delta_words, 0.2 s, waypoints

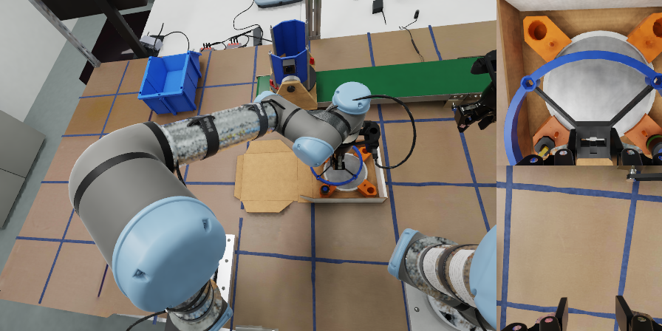R 457 681 378, 0 100 0, 100 0 3, 47. L 115 772 357, 0 100 0, -7 0 -100, 32. Camera 859, -20 89 42, 98 22 0

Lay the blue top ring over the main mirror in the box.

R right 0 open 1 L right 35 down 5 near 14 tipaway 0 close 32
